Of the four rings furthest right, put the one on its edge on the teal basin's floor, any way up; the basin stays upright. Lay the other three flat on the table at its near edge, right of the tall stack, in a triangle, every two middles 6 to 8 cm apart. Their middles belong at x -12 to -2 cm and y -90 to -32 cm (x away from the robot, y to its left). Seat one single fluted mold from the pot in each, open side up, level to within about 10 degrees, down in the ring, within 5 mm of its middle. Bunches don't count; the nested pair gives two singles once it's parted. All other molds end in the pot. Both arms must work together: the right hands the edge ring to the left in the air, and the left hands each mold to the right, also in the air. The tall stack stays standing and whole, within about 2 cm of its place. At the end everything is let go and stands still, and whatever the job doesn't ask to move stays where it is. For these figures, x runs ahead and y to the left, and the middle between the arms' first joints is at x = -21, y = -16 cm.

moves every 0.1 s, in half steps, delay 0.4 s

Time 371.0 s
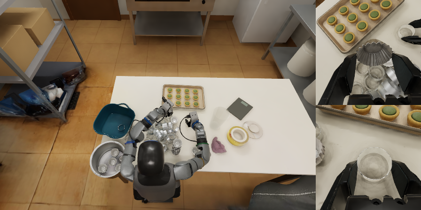C556 R549772403477559578596500529048e558739323 L514741403547565560568517428051e465712344

R502496501
hold
hold
hold
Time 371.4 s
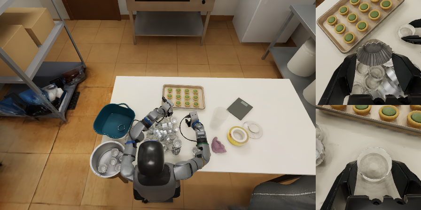C556 R549771403477558578596500528048e558739323 L514741403547565560568517428051e465712344

R511496480
R523494461
R525490439
R519484433
R516478429
R507478457
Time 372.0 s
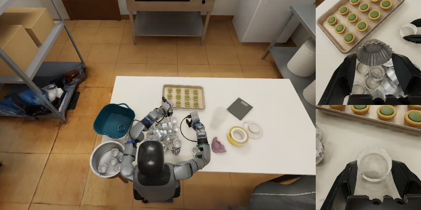C556 R551771401478559578596500528048e559739321 L514741403547565560568517428051e465712344

R502476454
R503478441
R506478424
R501476450
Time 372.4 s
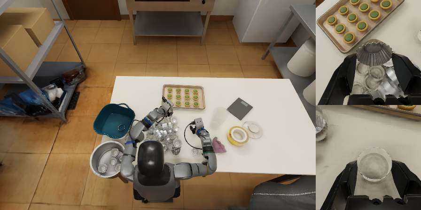C556 R556770388478559577596500528048e565738309 L514741403547565560568517428051e465712344

R504476451
R509484440
R511486425
R505480451506500500490
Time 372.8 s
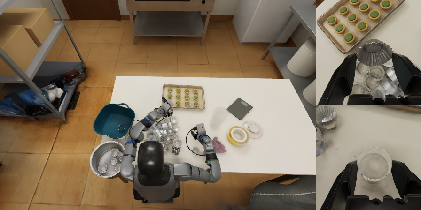C556 R556767377477559577596501528048e567736298 L514741403547565560568517428051e465712344

R503486449506500500490
R506494436
R508502421
R507496450e476500449
